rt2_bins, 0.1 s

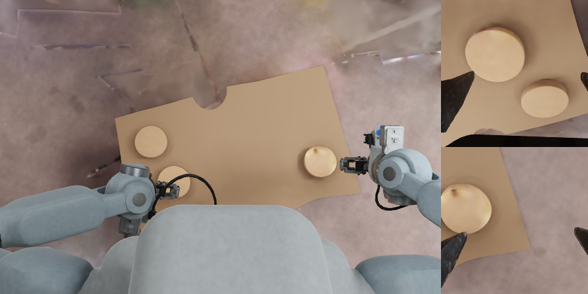R 283 -344 119, 21 0 -98, -2 -100 0, 100. L 235 172 86, 20 -4 -98, 19 98 0, 100. Camera 71 5 1438, 19 0 -98, 0 -100 0

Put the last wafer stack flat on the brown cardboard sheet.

0 128 128 128 128 128 128 0 126 137 133 128 128 128 0
